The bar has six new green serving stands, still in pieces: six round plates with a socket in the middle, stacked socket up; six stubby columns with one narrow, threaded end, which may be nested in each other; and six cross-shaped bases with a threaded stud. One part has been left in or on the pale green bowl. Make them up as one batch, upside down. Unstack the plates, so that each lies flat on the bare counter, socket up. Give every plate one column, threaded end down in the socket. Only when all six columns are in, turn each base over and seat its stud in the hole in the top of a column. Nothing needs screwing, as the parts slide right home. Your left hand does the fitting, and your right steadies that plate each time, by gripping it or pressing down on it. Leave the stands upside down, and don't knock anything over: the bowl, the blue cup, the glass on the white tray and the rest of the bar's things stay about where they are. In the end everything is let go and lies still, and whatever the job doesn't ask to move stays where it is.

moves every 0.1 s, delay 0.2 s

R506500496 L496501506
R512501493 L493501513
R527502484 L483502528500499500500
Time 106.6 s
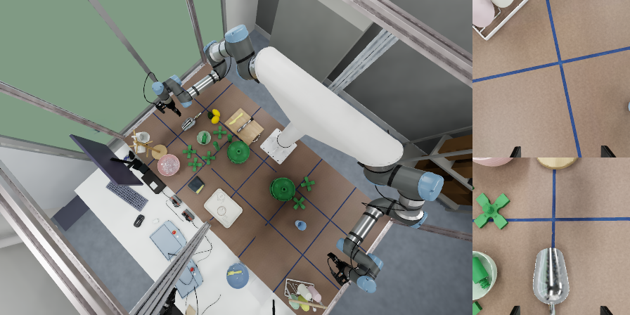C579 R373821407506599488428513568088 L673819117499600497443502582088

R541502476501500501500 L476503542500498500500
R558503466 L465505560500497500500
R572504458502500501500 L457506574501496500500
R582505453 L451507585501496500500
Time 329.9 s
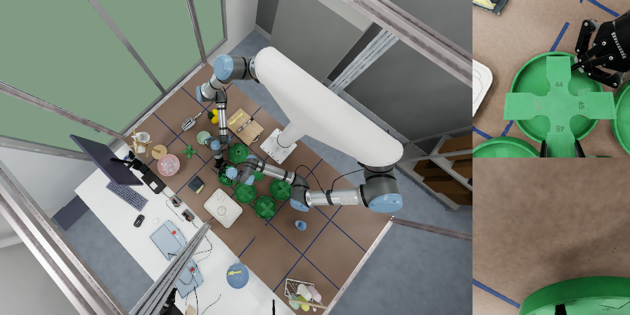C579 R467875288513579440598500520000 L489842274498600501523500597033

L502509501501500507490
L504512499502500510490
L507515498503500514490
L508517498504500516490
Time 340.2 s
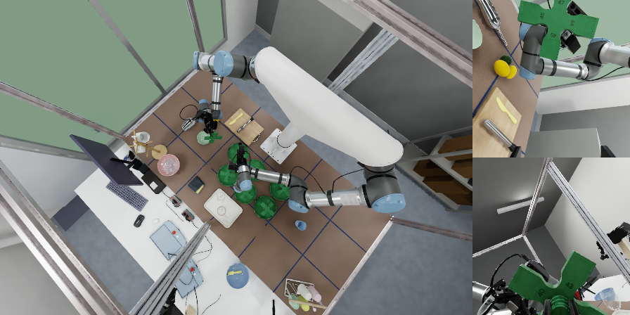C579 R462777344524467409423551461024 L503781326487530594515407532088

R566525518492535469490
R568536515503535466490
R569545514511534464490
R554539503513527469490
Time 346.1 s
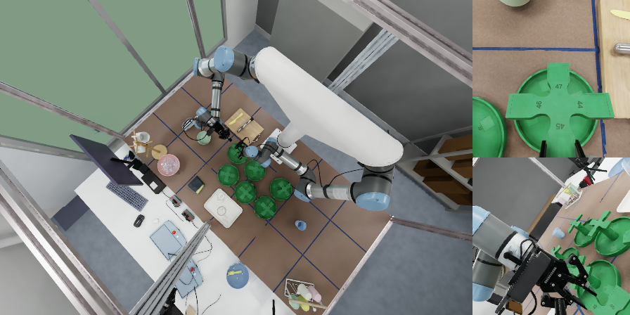C579 R490803337569541440444582490000 L512837322484597516569500573033

R490588488577531492500 L499504501
R491593488576536491500 L499502501
R493599489574541490500
R493605489573544489500
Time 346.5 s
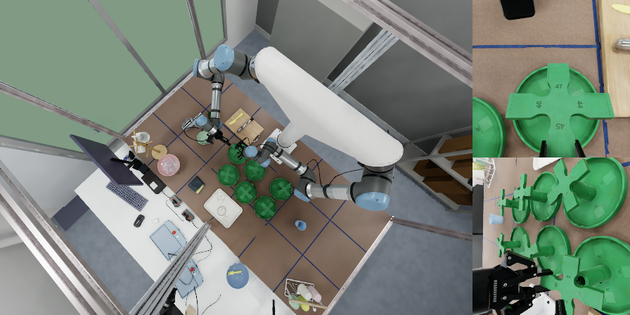C579 R487823334562569463454570554000 L512839322484598515569500572033

R495606490567544490500
R498607490562542491500
R504597492546532493500
R510586494532522495500
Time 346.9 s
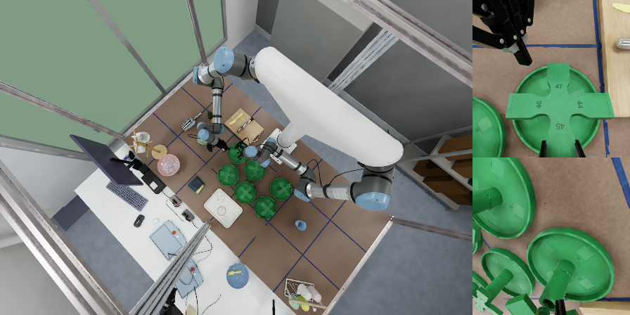C579 R485852331560579488491522597000 L512839322484598515569500572033

R512566496518513497500
R511549498510507499500
R507531498504503500500
R504518499
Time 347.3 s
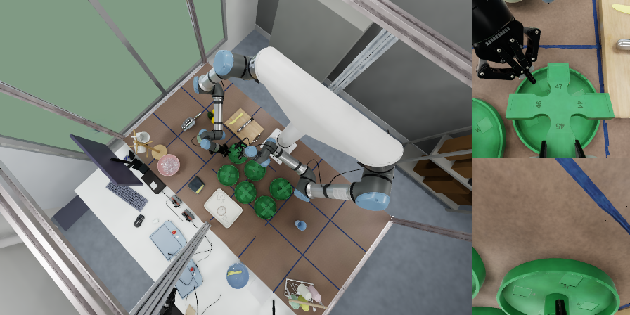C579 R487868330561579495505502600000 L512839322484598515569500572033

R502509499
R501505499
R500502499
hold
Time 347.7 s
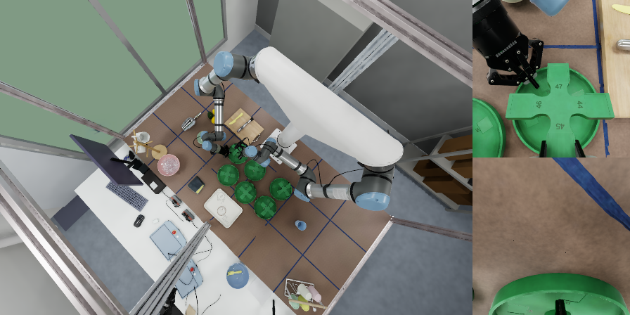C579 R488872330561579496506500600000 L512839322484598515569500572033

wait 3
R500504500
R500508500
R500509500 L499502500
R501508500 L499504501
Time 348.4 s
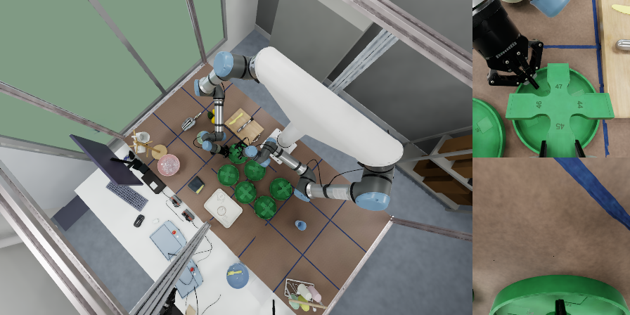C579 R488873329561579496506501600000 L512838322484598515569500572033

R501506500 L498507501
R501504500 L498509502
R500503501 L498509502
R500503501 L499508502
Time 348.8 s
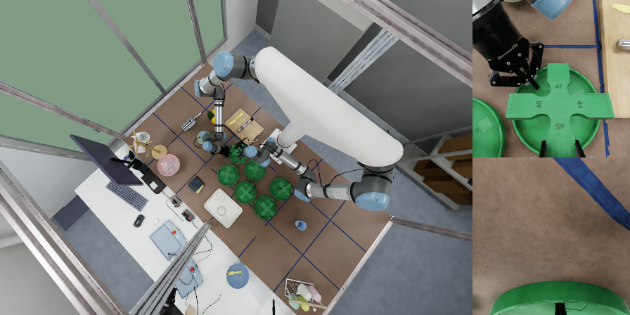C579 R488875329561579496506501600000 L512839322484598515569500572033

R500502501 L499507502
R500503501 L498507503
R500503501 L497505503
R500504501 L496504504
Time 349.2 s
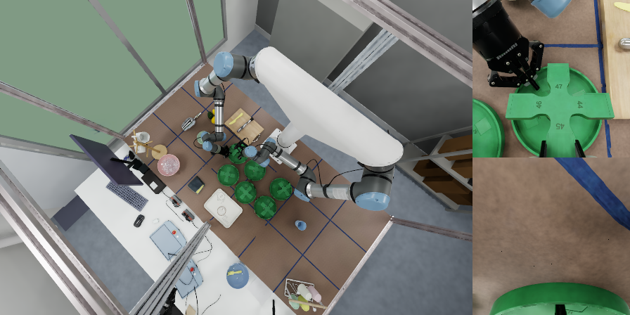C579 R488875329561579496506501600000 L511841322484598515569500572033

R500503501 L497505504501500502490
R500503501 L498506503503500503490
R499503501 L500509501505500506490
R499503502 L503512498508500508490
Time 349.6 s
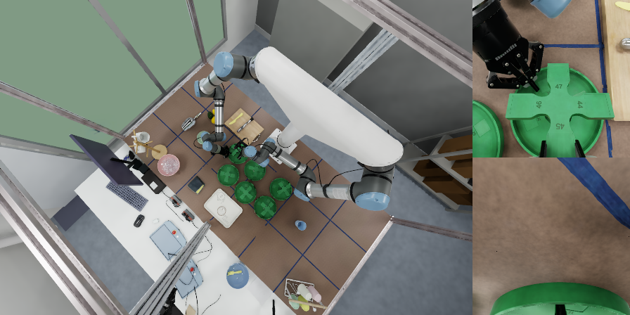C579 R488875329561579495506501600000 L510842323483597516569500572033

R499503502 L505515497510500511490
R499503502 L506516496513500513490
R499503502 L506518494514500515490
R499503502 L506519494514500515490
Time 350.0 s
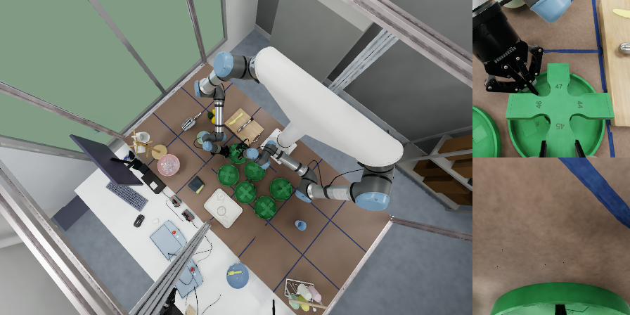C579 R488875329561579495506501600000 L511845323476595522569500572033

R499503502 L505518495512500513490
R499503502 L504517496510500511490
R499503502 L503515496506500507490
R499503502 L502512497504500504490
